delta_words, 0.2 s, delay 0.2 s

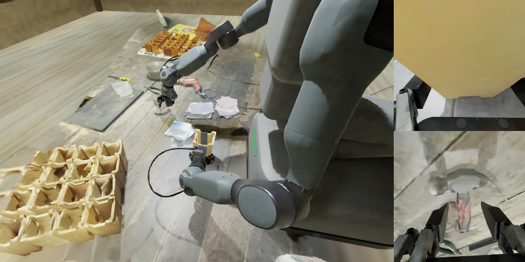R -236 751 1007, -28 91 32, -83 -7 -55, 48. L 35 762 611, 17 50 85, 98 1 -21, 85. Camera 809, 0 70 71, 100 0 0

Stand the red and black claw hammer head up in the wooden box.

R left 4 down 10 away 6 tipaway 1 open 1 L down 4 near 2 tipnear 1 close 41
